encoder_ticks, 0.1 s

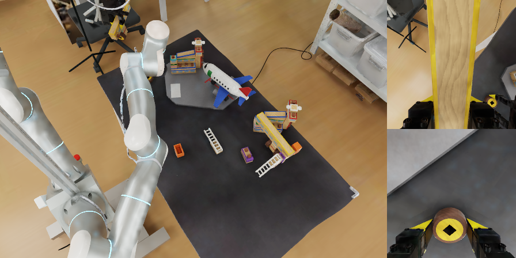R joints 33 -110 32 33 -55 15 127, 562 376 18, -14 22 -97, -86 -51 1, 51. L joints -23 -12 39 85 37 13 -30, 541 577 219, 0 1 -100, 61 -79 -1, 31. Camera 181 -611 1260, 28 41 -87, 83 -56 0
2422,791,2416,2425,1422,2219,3491,51,1791,1916,2487,3013,2474,2197,1712,31

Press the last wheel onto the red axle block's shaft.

2431,800,2420,2420,1424,2205,3492,11,1791,1919,2483,3026,2468,2207,1753,0
